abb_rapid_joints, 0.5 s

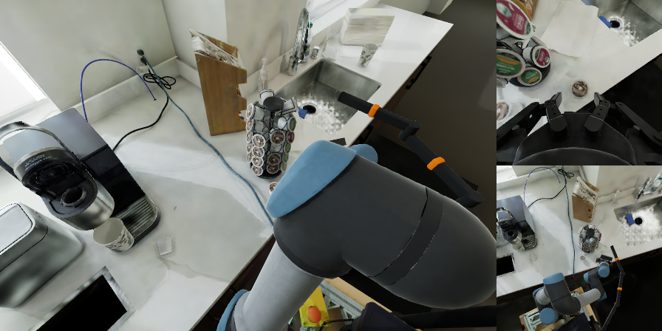R joints -270 -67 120 -163 -67 -46, 226 -576 77, 39 -32 -87, -64 -77 0, 68. Camera 151 1 817, 33 -47 -82, -81 -58 0
MoveAbsJ [-270.3,-67.4,119.9,-162.6,-67.3,-46.4], vmax, fine, tool0;
g_MoveTo 68.2;

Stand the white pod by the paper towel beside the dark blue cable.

MoveAbsJ [-269.4,-64.9,118.2,-163.9,-67.7,-45.6], vmax, fine, tool0;
g_MoveTo 68.3;
